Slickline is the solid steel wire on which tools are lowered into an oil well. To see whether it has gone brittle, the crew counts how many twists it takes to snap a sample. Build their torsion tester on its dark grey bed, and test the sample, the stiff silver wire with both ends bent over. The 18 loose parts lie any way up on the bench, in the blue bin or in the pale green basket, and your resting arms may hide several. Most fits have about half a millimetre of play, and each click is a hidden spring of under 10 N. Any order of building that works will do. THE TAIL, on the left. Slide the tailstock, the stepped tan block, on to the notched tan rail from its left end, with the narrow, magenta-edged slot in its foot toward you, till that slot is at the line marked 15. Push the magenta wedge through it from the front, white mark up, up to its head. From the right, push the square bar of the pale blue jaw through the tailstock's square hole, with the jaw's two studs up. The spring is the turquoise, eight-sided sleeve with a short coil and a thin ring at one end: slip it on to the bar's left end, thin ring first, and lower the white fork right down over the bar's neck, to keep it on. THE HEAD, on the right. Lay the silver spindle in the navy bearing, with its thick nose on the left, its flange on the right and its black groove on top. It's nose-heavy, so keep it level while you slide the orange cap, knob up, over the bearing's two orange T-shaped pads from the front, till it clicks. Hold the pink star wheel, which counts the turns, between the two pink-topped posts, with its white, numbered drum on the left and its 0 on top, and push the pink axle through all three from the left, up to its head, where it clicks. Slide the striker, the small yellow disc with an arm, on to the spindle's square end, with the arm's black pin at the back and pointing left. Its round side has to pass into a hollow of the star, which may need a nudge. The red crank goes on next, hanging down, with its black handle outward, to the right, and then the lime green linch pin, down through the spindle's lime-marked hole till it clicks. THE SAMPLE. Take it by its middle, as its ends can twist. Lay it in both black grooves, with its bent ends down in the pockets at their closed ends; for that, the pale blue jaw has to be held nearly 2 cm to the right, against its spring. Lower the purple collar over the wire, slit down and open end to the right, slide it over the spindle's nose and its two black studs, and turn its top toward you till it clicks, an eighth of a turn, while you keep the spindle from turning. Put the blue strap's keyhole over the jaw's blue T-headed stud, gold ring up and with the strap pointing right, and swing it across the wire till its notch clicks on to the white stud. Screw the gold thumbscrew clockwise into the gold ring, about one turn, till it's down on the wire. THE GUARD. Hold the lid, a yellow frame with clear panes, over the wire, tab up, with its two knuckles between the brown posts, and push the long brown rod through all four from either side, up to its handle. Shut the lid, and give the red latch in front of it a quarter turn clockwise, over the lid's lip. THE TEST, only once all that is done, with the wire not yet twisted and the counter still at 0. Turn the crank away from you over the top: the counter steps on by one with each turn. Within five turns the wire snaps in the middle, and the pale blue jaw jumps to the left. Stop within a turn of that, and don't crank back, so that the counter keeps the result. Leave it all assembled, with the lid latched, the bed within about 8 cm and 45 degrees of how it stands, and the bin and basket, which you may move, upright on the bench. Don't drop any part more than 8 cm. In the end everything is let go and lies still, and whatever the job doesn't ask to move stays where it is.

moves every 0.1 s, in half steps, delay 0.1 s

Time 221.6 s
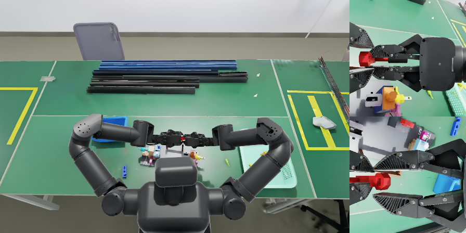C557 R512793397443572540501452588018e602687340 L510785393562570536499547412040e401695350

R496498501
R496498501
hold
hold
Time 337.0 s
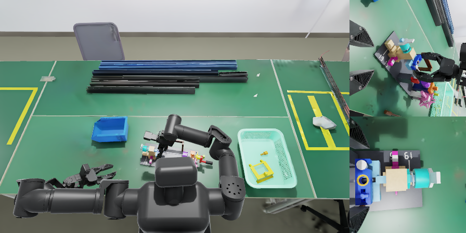C557 R473819387476597505521501598095e555743359 L411798349573549548556499417042e369696287

R528442500502498500500
R549434504502496498500
R586438511503494492460e571424515
R610446510505490489460e588418507
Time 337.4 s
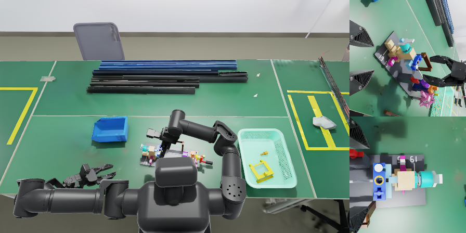C557 R481808386477597503519501598092e562736361 L411798349573549548556499417042e369696287

R630456509504488487460
R636464509504488487460
R636470507504488487472
R636474505504488487482
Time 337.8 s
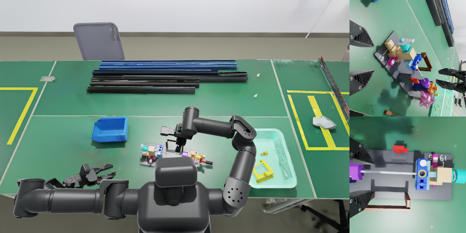C557 R505800387484599503511499599041e581720359 L411798349573549548556499417042e369696287

R633482503502488488493e592416448
R633488503502488488500e585426441
R640492504504490485500
R639496498502490488500
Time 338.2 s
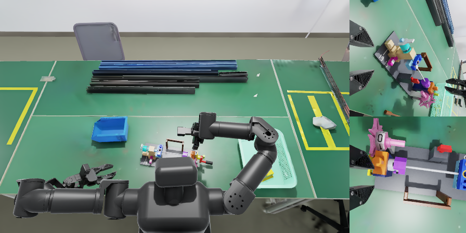C557 R532797388492600504502497600030e599706348 L411798349573549548556499417042e369696287

R639500496500488488500
R641500498500488488500
R641500498500490488500
R641500498500490488500
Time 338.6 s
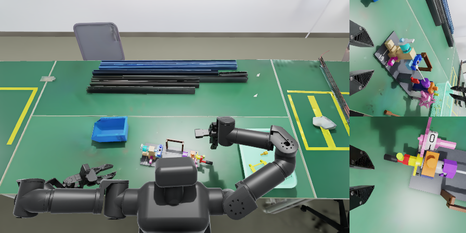C557 R559797388500600504492496600029e614702332 L411798349573549548556499417042e369696287

R639502496500490488500e556534406
R641502498500492488500e549548407
R637512497501492490500
R635520499501490490500
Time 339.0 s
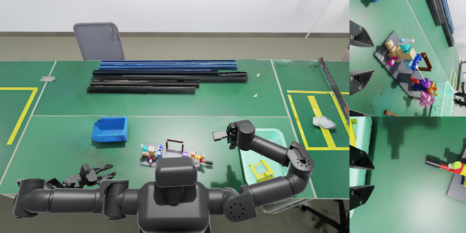C557 R587797388509599506483496598029e625707314 L411798349573549548556499417042e369696287

R633536499501492490500
R631548499501492490500
R625562496499492490500
R620574495499492490500
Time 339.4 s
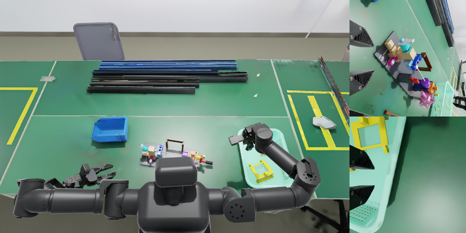C557 R614804389515598508474496597029e628714304 L411798349573549548556499417042e369696287

R614578493499492490500
R610578492497494490500
R590564493497494490500
R573554491497494492500e495508523
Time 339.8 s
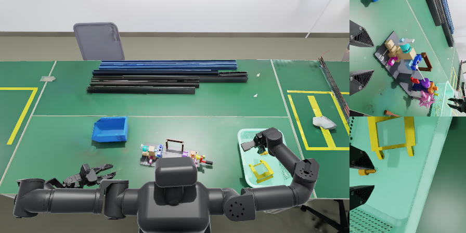C557 R635818390521597510468497595029e628715305 L411798349573549548556499417042e369696287

R554546493497496494500e495512521
R541544493
R526536497498498496500
R522532497
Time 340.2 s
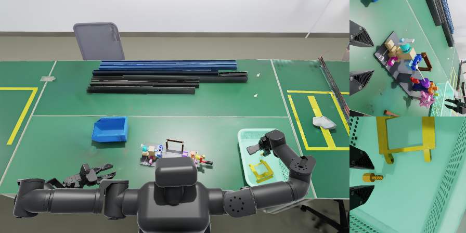C557 R645827390524597510466498594029e627716310 L411798349573549548556499417042e369696287

R509520495
R503510494
R500504498
hold
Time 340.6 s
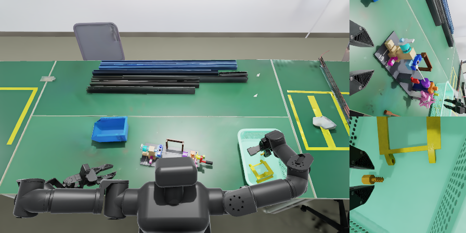C557 R647830389524596510466499594029e626717313 L411798349573549548556499417042e369696287

hold
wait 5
R502514502500498500500
R507526505500496500500
R510532501
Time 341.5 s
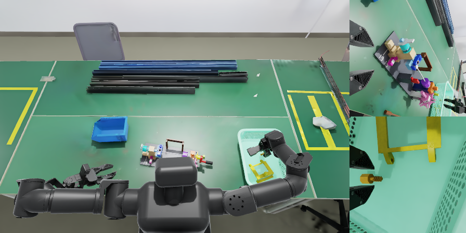C557 R647831390524597511465498594029e625717314 L411798349573549548556499417042e369696287

R510530499
R508526497
R506520497
R506512497
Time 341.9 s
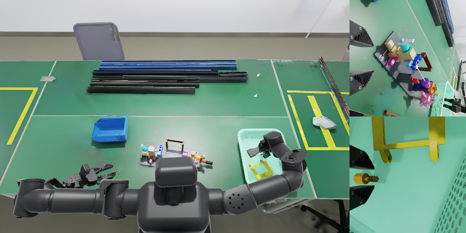C557 R649837390524596511464499593029e624718318 L411798349573549548556499417042e369696287

R504512499
R504514501
R504516499
R504508498
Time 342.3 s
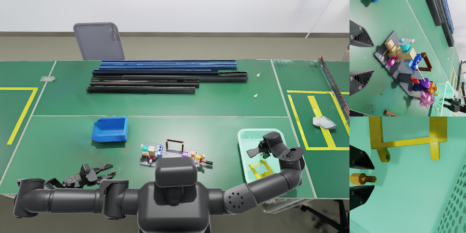C557 R649839391524596510464499593029e623719320 L411798349573549548556499417042e369696287

R504504498
R502504500
R502504500
R500504498
